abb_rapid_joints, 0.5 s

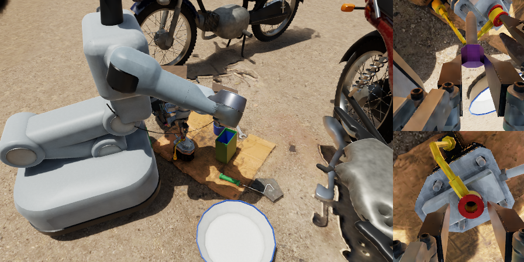R joints 3 68 -84 108 -30 -7 -67, 219 0 173, -6 4 -100, 0 100 4, 35. L joints 76 -20 29 -135 -154 -26 -15, 143 67 239, 25 -54 -81, 89 -20 41, 19. Camera -20 -871 1109, 24 66 -71, 94 -35 0
T_ROB_R: MoveAbsJ [2.5,68.5,-84.5,108.5,-29.7,-7.0,-66.7], vmax, fine, tool0;
T_ROB_R: g_MoveTo 34.8;
T_ROB_L: MoveAbsJ [76.2,-19.8,28.9,-134.8,-154.3,-26.4,-15.3], vmax, fine, tool0;
T_ROB_L: g_MoveTo 18.9;

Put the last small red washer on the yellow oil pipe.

T_ROB_R: MoveAbsJ [7.2,55.0,-82.7,118.4,-30.3,-1.3,-60.7], vmax, fine, tool0;
T_ROB_L: MoveAbsJ [78.5,-28.3,10.9,-130.1,-166.0,-21.4,-32.0], vmax, fine, tool0;
T_ROB_L: g_MoveTo 0.0;
